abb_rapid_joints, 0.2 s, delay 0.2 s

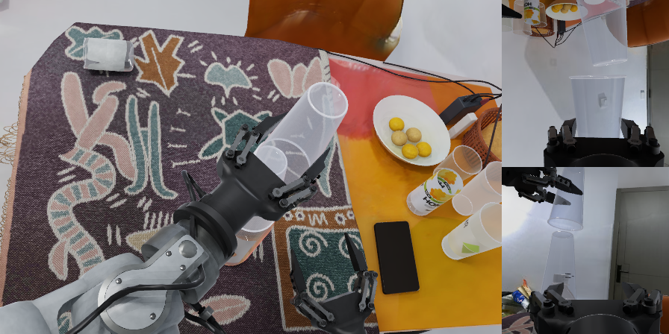R joints -71 45 -37 96 -10 38 69, 347 -120 217, 95 23 22, 21 -97 11, 89. L joints 35 -35 36 -125 138 3 16, 427 -41 398, 66 -75 -5, 75 66 1, 65. Camera 146 192 865, 43 -29 -85, -13 -96 26
T_ROB_R: MoveAbsJ [-71.2,45.4,-37.2,96.4,-10.4,37.8,68.8], vmax, fine, tool0;
T_ROB_R: g_MoveTo 88.7;
T_ROB_L: MoveAbsJ [35.0,-35.1,35.6,-125.3,138.5,2.9,16.4], vmax, fine, tool0;
T_ROB_L: g_MoveTo 64.6;

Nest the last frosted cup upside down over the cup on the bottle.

T_ROB_R: g_MoveTo 89.4;
T_ROB_L: MoveAbsJ [36.6,-35.9,36.9,-119.3,140.4,7.7,14.1], vmax, fine, tool0;
T_ROB_L: g_MoveTo 59.6;
